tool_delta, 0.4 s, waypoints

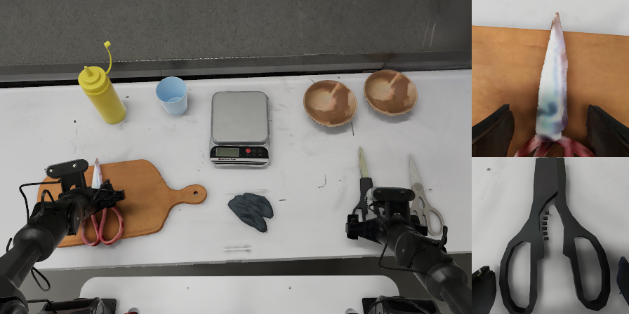R 298 845 202, 0 90 44, 100 0 -1, 99. L -329 824 256, -10 88 46, 98 1 19, 59. Camera 863, -1 92 39, 100 1 0

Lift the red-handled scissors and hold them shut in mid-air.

R521499433500499499501 L501502510499504499502
